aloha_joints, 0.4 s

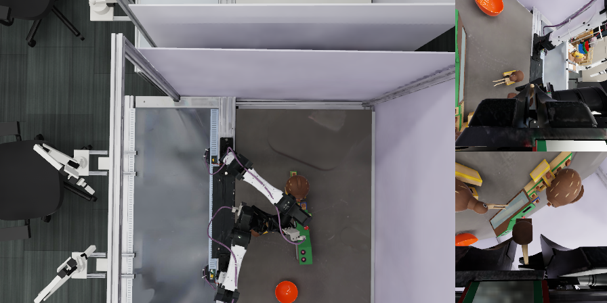R joints 76 90 75 -50 37 -84, 215 3 200, 64 20 -74, 30 82 48, 52. L joints -39 101 97 -57 57 12, 215 -36 248, -31 -82 -47, -78 -6 62, 7. Camera 56 289 2009, -3 2 -100, 100 1 -3
[-0.673, 1.770, 1.700, -0.989, 0.988, 0.208, 0.08, 1.328, 1.572, 1.312, -0.866, 0.642, -1.462, 0.59]

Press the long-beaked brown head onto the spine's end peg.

[-0.673, 1.770, 1.700, -0.989, 0.988, 0.208, 0.00, 1.316, 1.599, 1.280, -0.831, 0.613, -1.487, 0.58]
